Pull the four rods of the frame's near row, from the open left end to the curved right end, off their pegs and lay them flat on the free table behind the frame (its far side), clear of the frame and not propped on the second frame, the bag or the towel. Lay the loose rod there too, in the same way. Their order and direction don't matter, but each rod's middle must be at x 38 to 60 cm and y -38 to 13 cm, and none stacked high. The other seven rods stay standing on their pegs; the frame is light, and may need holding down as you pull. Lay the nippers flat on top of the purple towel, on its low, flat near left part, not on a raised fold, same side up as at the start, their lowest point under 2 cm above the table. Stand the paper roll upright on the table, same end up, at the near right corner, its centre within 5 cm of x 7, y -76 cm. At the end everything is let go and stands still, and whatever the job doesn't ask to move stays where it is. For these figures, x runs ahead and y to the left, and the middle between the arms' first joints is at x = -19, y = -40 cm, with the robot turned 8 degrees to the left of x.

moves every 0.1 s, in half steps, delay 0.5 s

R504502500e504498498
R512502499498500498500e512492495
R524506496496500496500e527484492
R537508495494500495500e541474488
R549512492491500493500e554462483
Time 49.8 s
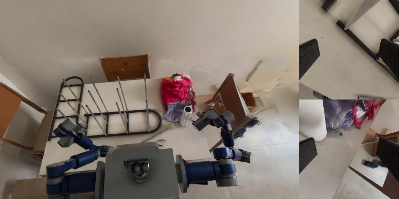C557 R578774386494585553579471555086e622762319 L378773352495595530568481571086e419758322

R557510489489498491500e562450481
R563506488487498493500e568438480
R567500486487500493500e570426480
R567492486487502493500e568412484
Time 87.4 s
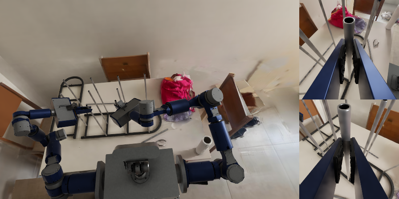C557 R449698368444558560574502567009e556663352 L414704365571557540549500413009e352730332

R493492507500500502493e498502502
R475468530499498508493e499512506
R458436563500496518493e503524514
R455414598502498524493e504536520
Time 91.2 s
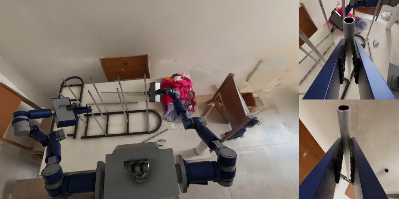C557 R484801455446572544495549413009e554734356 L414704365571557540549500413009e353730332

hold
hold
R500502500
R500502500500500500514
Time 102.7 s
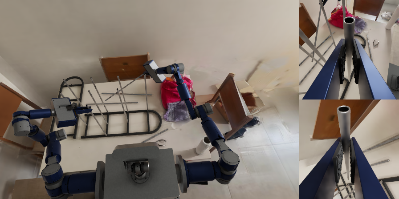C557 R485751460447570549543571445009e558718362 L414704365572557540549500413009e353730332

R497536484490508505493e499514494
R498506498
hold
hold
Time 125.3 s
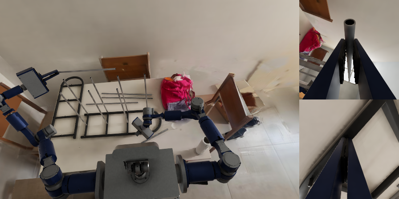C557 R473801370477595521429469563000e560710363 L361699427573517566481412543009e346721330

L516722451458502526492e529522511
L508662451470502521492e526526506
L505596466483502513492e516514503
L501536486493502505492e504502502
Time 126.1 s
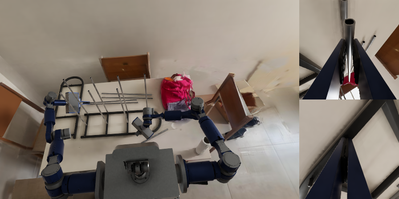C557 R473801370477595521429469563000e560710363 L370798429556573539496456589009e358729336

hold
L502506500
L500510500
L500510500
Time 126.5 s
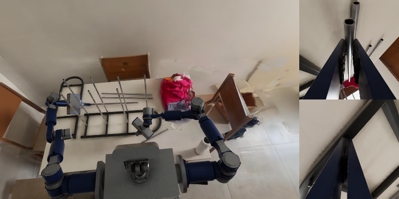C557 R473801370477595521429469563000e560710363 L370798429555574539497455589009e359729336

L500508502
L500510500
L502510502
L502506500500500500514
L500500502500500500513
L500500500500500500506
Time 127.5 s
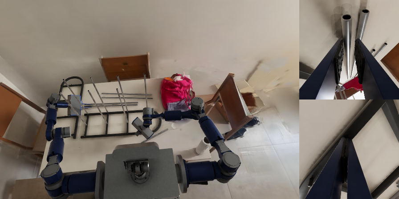C557 R473801370477595521429469563000e560710363 L369802429555574539497455589021e359726338

L500476500500500500518
L500478500500500500505
L498484496
L500474500
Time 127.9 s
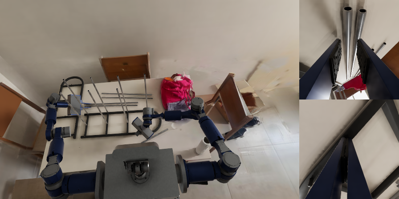C557 R473801370477595521429469563000e560710363 L369802429555574539497455589021e359727337

L500478500
L498492498
hold
hold
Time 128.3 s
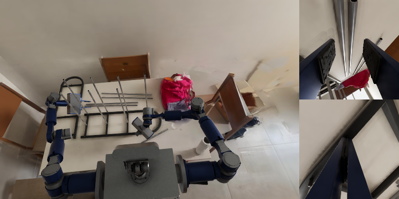C557 R473801370477595521429469563000e560710363 L370797429556574538497456590039e359730336

hold
hold
L472458502495498510500e493476507
L410376500487492531500e480428516
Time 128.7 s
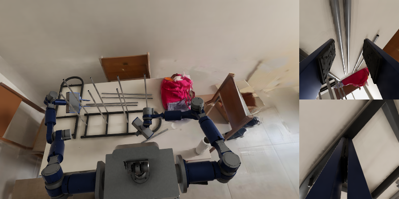C557 R473801370477595521429469563000e560710363 L370794429556573539497455589039e358730336

L390350500489490537500e478414518
L440418501496494520500e489452509
L488482499
hold
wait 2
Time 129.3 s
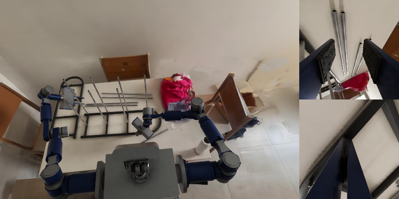C557 R473801370477595521429469563000e560710363 L355774429540584536499461592039e356723337

hold
R502492500
R502482498
R500474500500500500536
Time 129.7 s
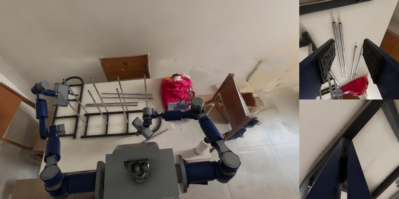C557 R473801370477595521429469563000e560709363 L354773428538585536499462592039e355718338

R500472500500500500536
R500472500500500500518
R500480500
R500492502
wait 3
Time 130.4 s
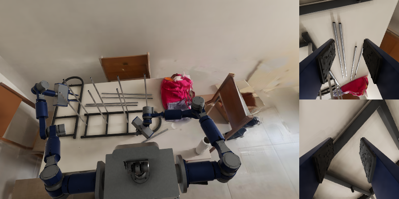C557 R473797370477595520429470563036e560707363 L354773428538585536499462592039e355718338

R506500497496502500500e510508501
R525500490486508501500e534528505
R553502487476514504500e566554506
R579504489470520503500e592576500
R603506497468524501500e605586489
R622506505470524501500e614586478
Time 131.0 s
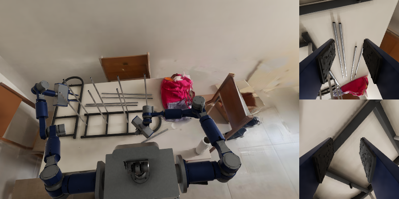C557 R473794370477595520429470564036e563709363 L354773428538585536499462592039e355718338

R633508512474524500500e613576466
R631510512478522496500e600560463
R612510508484518495500e577542465
R570508504492510497500e548524476
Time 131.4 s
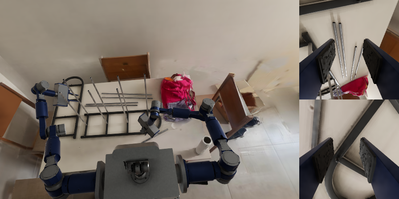C557 R488794367477597502439483577036e578720362 L354773428538585536499462592039e355718338

R528504502e521510490
R506502501
hold
hold
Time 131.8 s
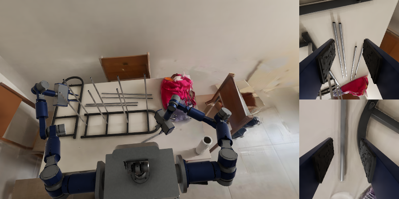C557 R515796370478597491451497587036e596732357 L354773428538585536499462592039e355718338

hold
R497510506
R493518513500496500500
R493518513
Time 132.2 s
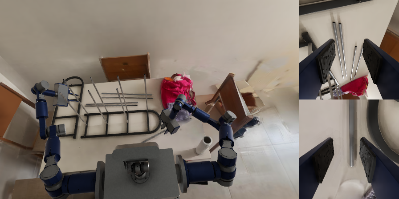C557 R519796370478597490453499588036e601735355 L354773428538585536499462592039e355718338

R495520506
R500524500
R500516500
R500510500
R500510500
R500510500
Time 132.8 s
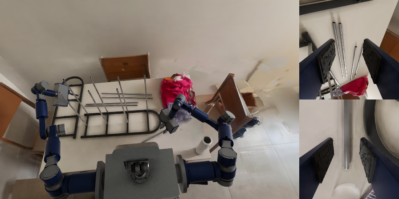C557 R517800372478597490451498587036e600736354 L354773428538585536499462592039e355718338

R500510500
R500508500
R500506500
R500504500500498500464
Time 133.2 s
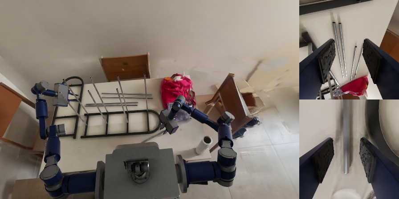C557 R517802372478597490451498587036e600737354 L354773428538585536499462592039e355718338

R500502500500498500464
R498502502502500500486
R500500502500500500491
R500500502500500500491
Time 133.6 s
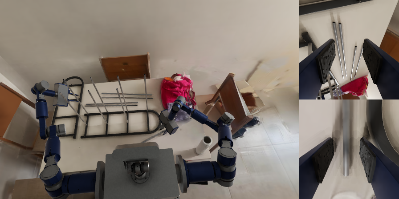C557 R517804372478597490451498587036e600738353 L354773428538585536499462592039e355718338

R498502502502500500491
R500490502
R500476502
R500472502
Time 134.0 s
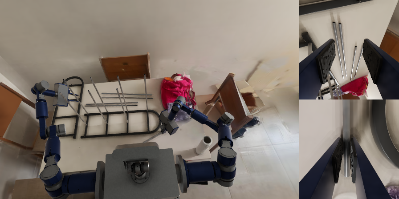C557 R518804371478597489451499587010e599738353 L354773428538585536499462592039e355718338

R500470502
R500472500
R500474500
R500486500
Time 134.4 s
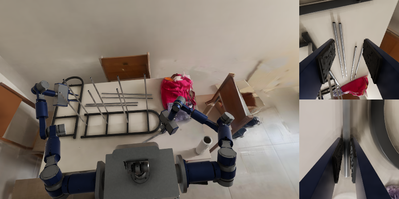C557 R517804371478597489451499587010e599738354 L354773428538585536499462592039e355718338

hold
hold
hold
R491484513499502506491e502496502
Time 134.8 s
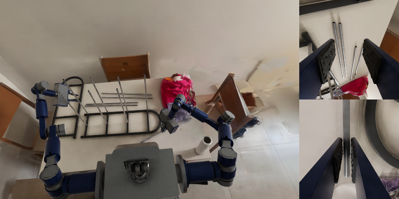C557 R517798371478597489450498587010e599735355 L354773428538585536499462592039e355718338

R466440547502506522491e506488505
R444376593508510545491e513476507
R436310633514512564491e521464510
R448250654524514574491e523454512
R476202657531514579491e525450512
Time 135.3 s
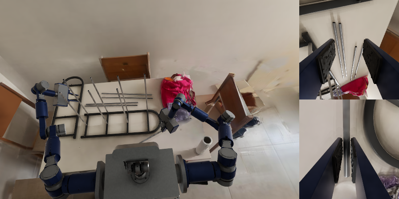C557 R517796372478597489450498587010e599734355 L354773428538585536499462592039e355718338

R516182640537514578491e525450510
R547196609538514572491e524456506
R560254572531510555491e520466504
R545350536519506532491e512476501
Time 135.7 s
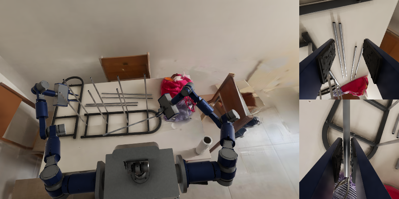C557 R504757398437578502465469589010e603728357 L354773428538585536499462592039e355718338

R519442512507504513491e506492501
R504490502
hold
hold
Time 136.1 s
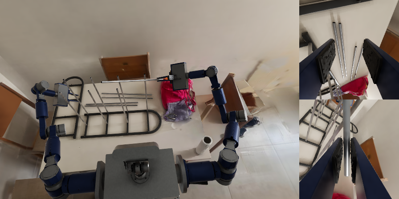C557 R511695422409534525498437577010e607719359 L354773428538585536499462592039e355718338

hold
R497508508e496502502
R487532529492506497491e483504507
R473568554481512492491e467506511
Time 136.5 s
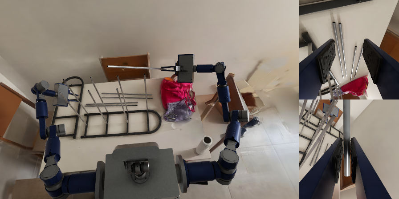C557 R513688423408528527502434575010e608717359 L354773428538585536499462592039e355718338

R460604569475516488491e451508514
R449638576471520483491e440512515
R444670571468524477491e429512514
R443696557467524469491e419512513
R449710538469522461491e413508510
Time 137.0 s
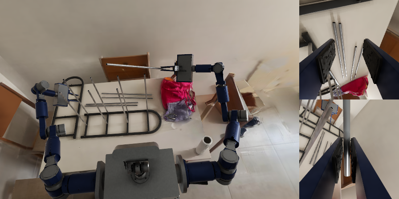C557 R511696430410532529504439579010e604718360 L354773428538585536499462592039e355718338

R458716516472520457491e411506504
R472708498478516454491e414504500
R487690483484512452491e416502495
R500664474490508455491e422502491
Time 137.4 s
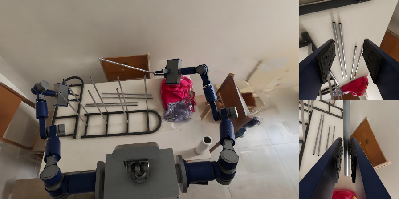C557 R500731445423554534510458590010e590720363 L354773428538585536499462592039e355718338

R508636473494506459491e433500490
R514604475497504466491e443498489
R514568481500502474491e459498490
R509536489499500484491e474498494
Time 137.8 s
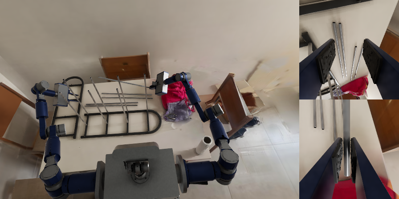C557 R495776445451582530510471595010e573722363 L354773428538585536499462592039e355718338

R503514494501500494491e486498497
R498502498
hold
hold
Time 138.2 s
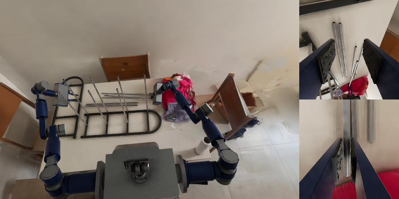C557 R498799440475592529506472596010e562722361 L354773428538585536499462592039e355718338

hold
hold
R500506500
R500510500
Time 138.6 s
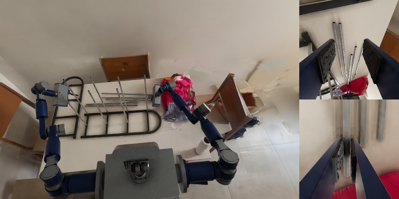C557 R498801439477593529505471596010e560722361 L354773428538585536499462592039e355718338

R500512500
R500512500
R500508500500500500514
R500502500500500500512
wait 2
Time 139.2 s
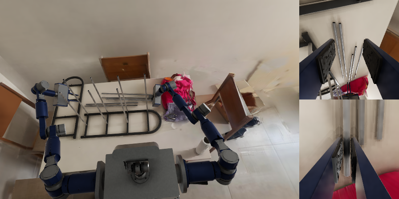C557 R499801440478593530506471595010e560722361 L354773428538585536499462592039e355718338

hold
hold
R500488500500500500517
R500476500500500500517
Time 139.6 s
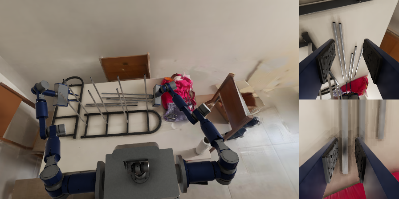C557 R499802440477593530506471595023e560722361 L354773428538585536499462592039e355718338

R500482500500500500505
R500482500
R500476500
R500480502
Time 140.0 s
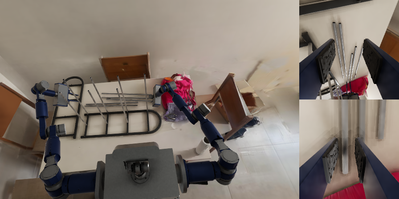C557 R498802440477593530506471595034e560722361 L354773428538585536499462592039e355718338

R500492500
hold
hold
hold
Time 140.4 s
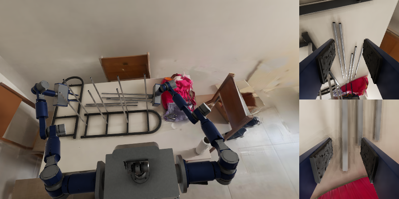C557 R498798440477593529505471596039e560721361 L354773428538585536499462592039e355718338

hold
R502470500501498494500e494482503
R512404499508498479500e489448507
R524354498515500469500e491428509
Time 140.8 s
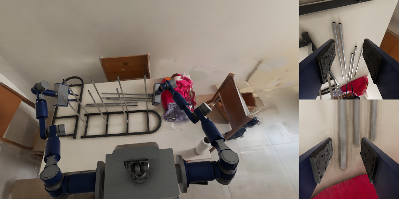C557 R498796440477593530505471595039e561719362 L354773428538585536499462592039e355718338

R524376498514500473500e493440505
R512444499507500487500e496472502
R500488502
R500500500
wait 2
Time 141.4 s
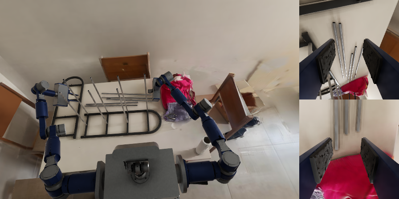C557 R502776440491593535500465594039e560711363 L354773428538585536499462592039e355718338

hold
hold
hold
hold
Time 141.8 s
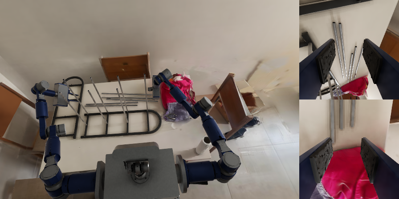C557 R503772440495593537499463593039e559708363 L354773428538585536499462592039e355718338

hold
hold
hold
hold
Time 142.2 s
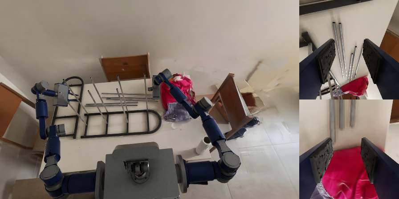C557 R503772440495593537499463593039e559708363 L354773428538585536499462592039e355718338

hold
hold
